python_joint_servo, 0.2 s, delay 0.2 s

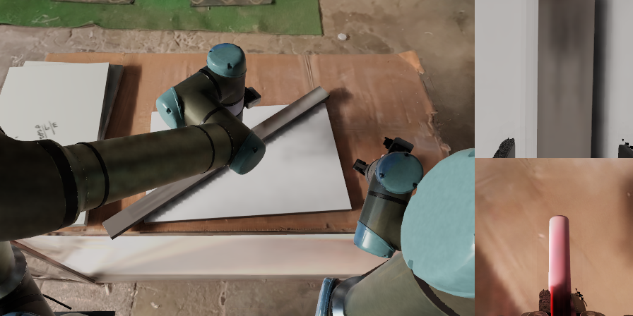R joints 70 -86 155 -187 -96 -168, 396 -382 56, 41 -27 -87, -55 -84 0, 16. L joints 42 -67 103 -126 -90 -174, 487 9 76, 0 0 -100, -80 -59 0, 75. Camera 0 -7 859, 49 -1 -87, -1 -100 1
right.servo_j([1.221, -1.502, 2.700, -3.271, -1.681, -2.924])
right.gripper.move(0.016)
left.servo_j([0.732, -1.173, 1.794, -2.194, -1.568, -3.034])
left.gripper.move(0.075)

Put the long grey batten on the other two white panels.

right.servo_j([1.220, -1.351, 2.719, -3.442, -1.681, -2.924])
right.gripper.move(0.000)
left.servo_j([0.732, -1.130, 1.823, -2.266, -1.568, -3.035])
